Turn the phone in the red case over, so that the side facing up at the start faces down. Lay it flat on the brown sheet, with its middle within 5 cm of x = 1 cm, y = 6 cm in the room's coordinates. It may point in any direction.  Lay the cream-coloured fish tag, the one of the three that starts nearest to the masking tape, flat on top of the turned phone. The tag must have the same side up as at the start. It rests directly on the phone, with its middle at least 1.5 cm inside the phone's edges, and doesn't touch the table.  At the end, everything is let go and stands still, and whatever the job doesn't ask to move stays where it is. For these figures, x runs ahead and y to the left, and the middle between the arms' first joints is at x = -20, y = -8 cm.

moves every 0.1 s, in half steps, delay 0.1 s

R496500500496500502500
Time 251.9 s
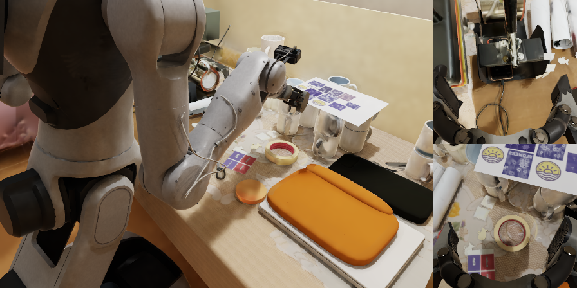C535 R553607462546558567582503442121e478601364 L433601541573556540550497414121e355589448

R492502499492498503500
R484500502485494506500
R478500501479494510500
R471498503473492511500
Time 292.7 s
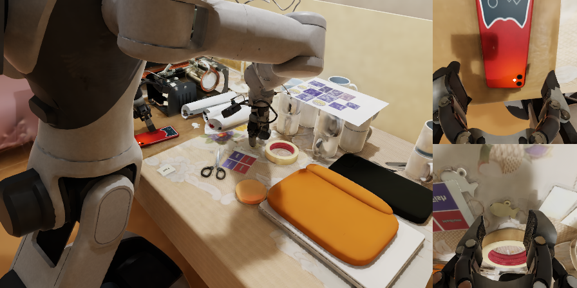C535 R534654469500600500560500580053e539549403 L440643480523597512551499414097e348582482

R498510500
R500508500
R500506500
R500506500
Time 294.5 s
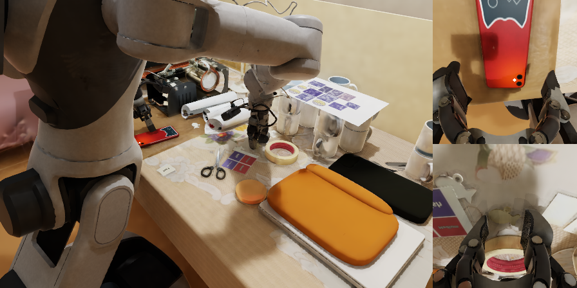C535 R534656470500600500560500580042e538551403 L440643480523597512551499414097e348582482

R502500498500500500490
R500500498500500500490
R500502498500502500490
R502502498500502500495
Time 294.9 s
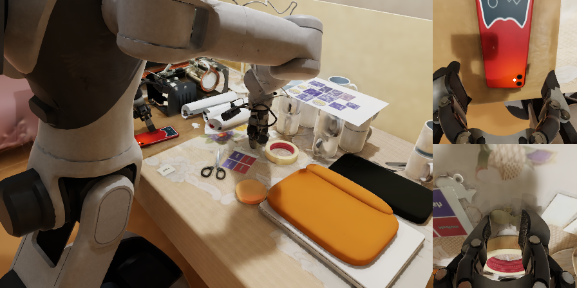C535 R534656470500600500560500580037e538551403 L440643480523597512551499414097e348582482

R502500498500500500495
R500500498500500500495
R500502498500500500505
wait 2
R500500498
R500498498
R502494498
R500492498
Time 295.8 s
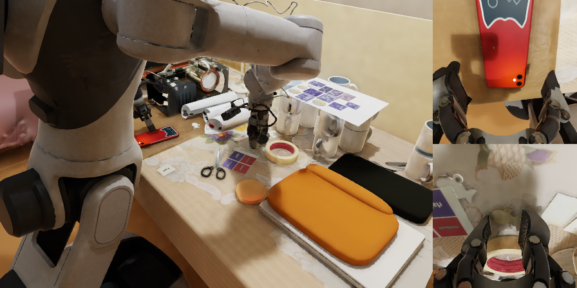C535 R534656469500600500560500580037e538551403 L440643480523597512551499414097e348582482

R500488500
R500488500
R502490502
R502492502
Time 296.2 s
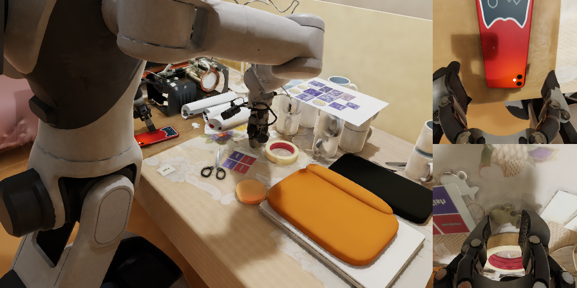C535 R534655469500600500560500580037e539550403 L440643480523597512551499414097e348582482

R500494502
R500496502
R500496502
R502496502
hold
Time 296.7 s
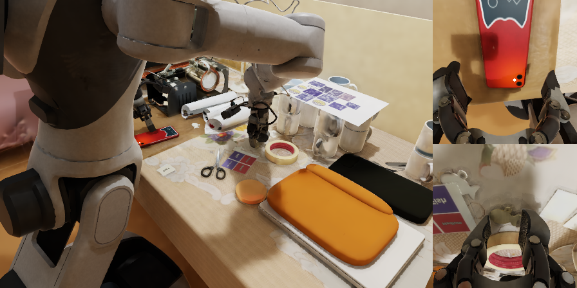C535 R534654469500600500560500580037e539550403 L440643480523597512551499414097e349582482

hold
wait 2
R500496500 L507492505502500498500
R498494500 L515484512502502496500
R496484500 L527466525505504493500
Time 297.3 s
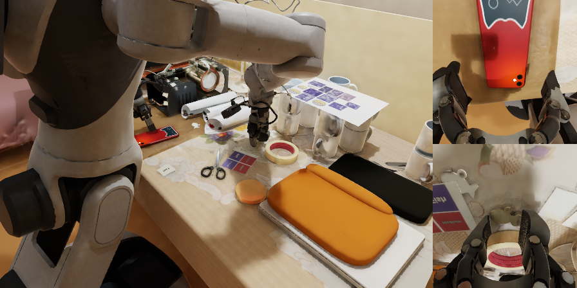C535 R534654469500600500560500580037e539549402 L441641481524596513550499414097e349582483

R496474500 L536452534505506491500
R498478502 L529460528505504493500
R496462500 L529452542507504489506e509486541
R493442495 L534438558510506485506e504474553
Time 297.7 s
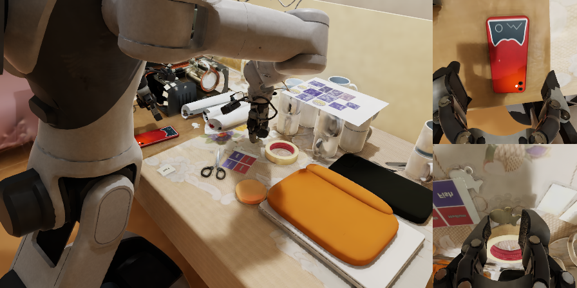C535 R533648468499600500560501580037e541546401 L447633486530594514547498412099e350580487

R488426499 L519430583514502480508
R482424498 L498436586515500476505
R472444501 L479454580512498479508
R467466504 L472468569510498481506
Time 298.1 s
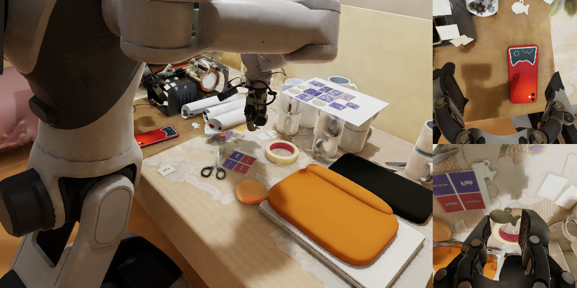C535 R529635468500600500561500580037e543540398 L449620503545586522546499411108e343572492

R461476504 L469472563510496483500
R473484503 L475484539507496491500
R461494508 L477484540505498491500
R447500508 L478476550508500485500
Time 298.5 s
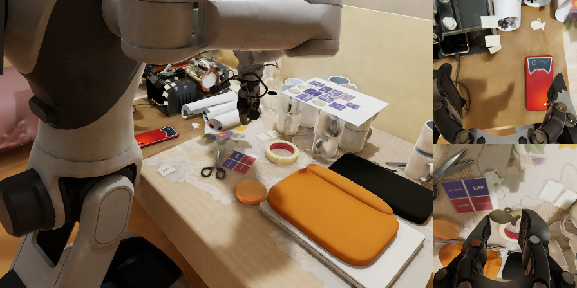C535 R523631469500600500561500579037e543538399 L445615513554580527547498412112e333561490

R430500510 L468472565510496483500
R453500507 L475488541505496491500
R451502506 L475488543505496493509
R443504507 L476476554508498485509
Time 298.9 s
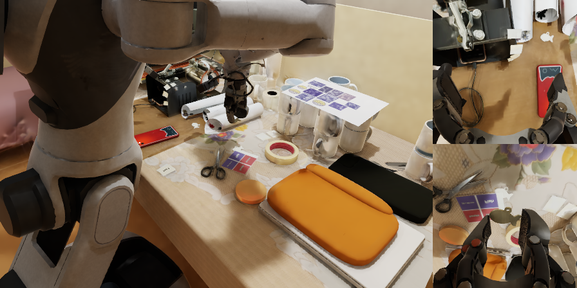C535 R513631470500600501561499579037e541539403 L442610522562572531547498412115e326555483

R426504510 L468472567510494483506
R451502506 L475486543505494491500
R447504506 L480488538503496490500
R437504509 L481482544506498487500
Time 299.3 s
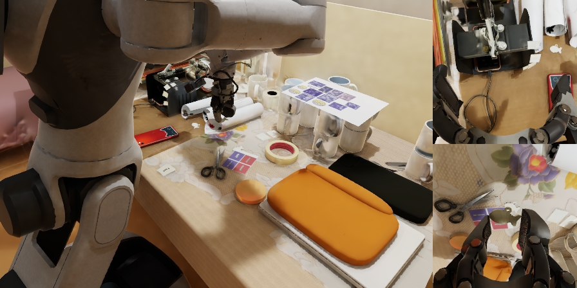C535 R503632472500600501561499579037e539540408 L438606531567565536549498413120e324555477

R424504509e475498545 L476480552508496487500
R424504509500498500500e470496549 L482486536505496491500
R426504510 L485492526503496494500
R427504508 L490494519501498494500
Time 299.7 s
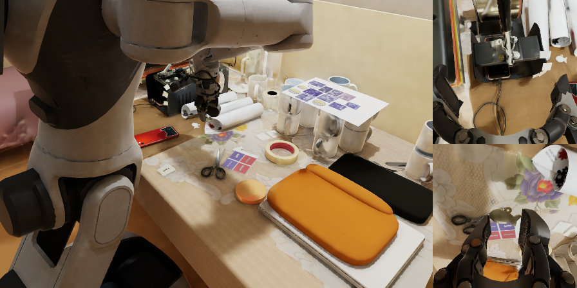C535 R488632474500600501561499579037e533541416 L434602540572557539550497413120e323556472

R427504508 L493498511
R424504511 L496502504
R426504512e458496548
R426506510e454494549
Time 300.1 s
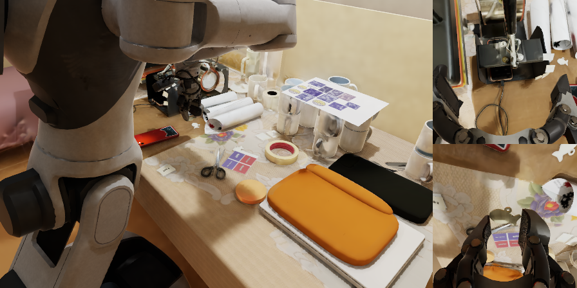C535 R473633476499600500561500579037e527543424 L434601541573556540550497414120e323556471

R430508512
R436508511
R437516509
R434526511498498498500
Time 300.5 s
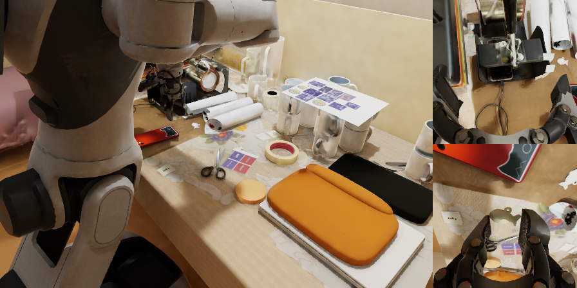C535 R461634479500600501561499579037e518543432 L434601541573556540550496414120e323556471

R451520506e456504529
R461524506e463504522
R471530511
R467532508
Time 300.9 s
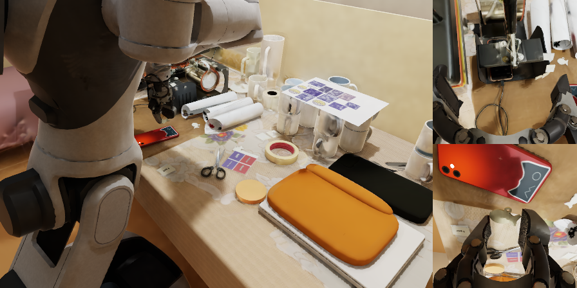C535 R453639480501600500560499580037e511546436 L434601541573556540550496414120e323556471

R478520501
R482516502
R483516504
R481516504
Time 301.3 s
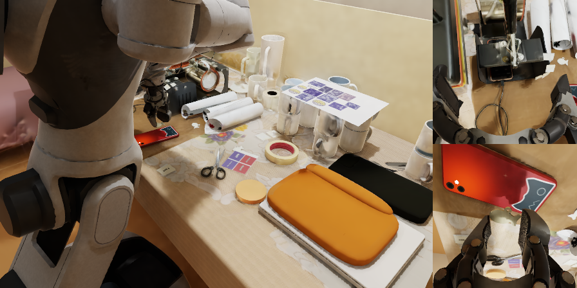C535 R449643481501600500560500580037e506548438 L434601541573556540550496414120e323556471

R486514502
R488512503
R490510501
R490510501
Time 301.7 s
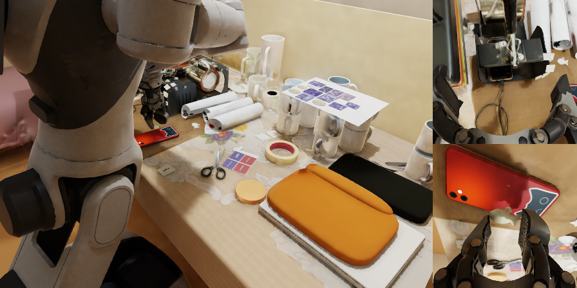C535 R446645482501600500560500580037e503550439 L434601541573556540550496414120e323556471

R490510503
R490510503
R494508501
R496506500
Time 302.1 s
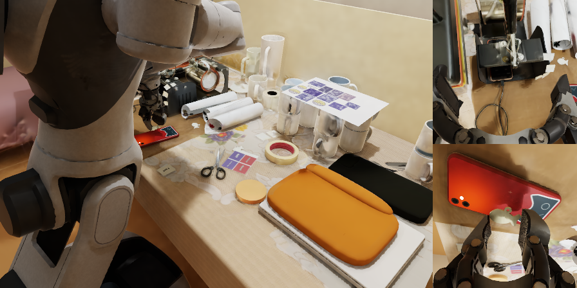C535 R445646482501600500560500580037e502551439 L434601541573556540550496414120e323556471

Re500510496
Re502510496
hold
hold
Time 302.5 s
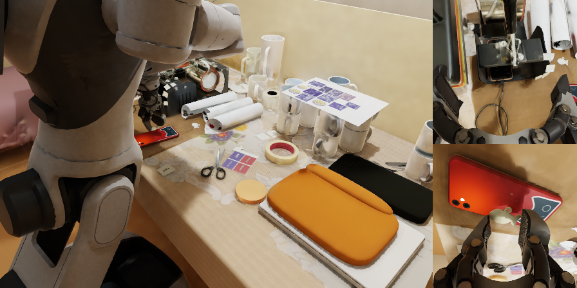C535 R445646482501600500560499580037e502552439 L434601541573556540550496414120e323556471

hold
R500506500500500500490
R500512500
R500514498
R500514498
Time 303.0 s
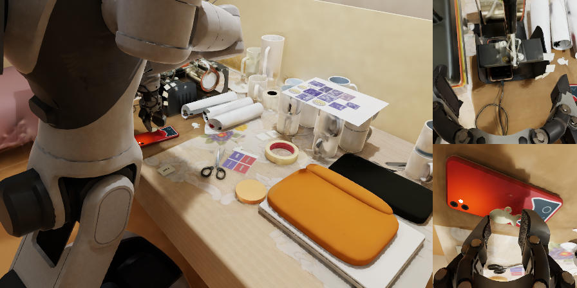C535 R445648482501600500560499580037e501553439 L434601541573556540550496414120e323556471

R500514500
R500512500
R498512500
R498514500e499520492
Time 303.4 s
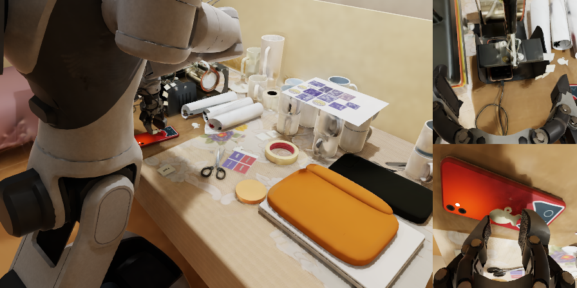C535 R445650482501600500560499580037e501554439 L434601541573556540550496414120e323556471

R498514498e499522492
R496510496
R498506500
R500506500
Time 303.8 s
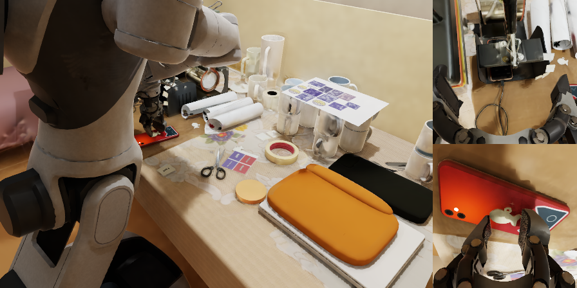C535 R445653482501600500560500580037e500557438 L434601541573556540550496414120e323556471

R500506500
R498508500
R498508500
R498508500
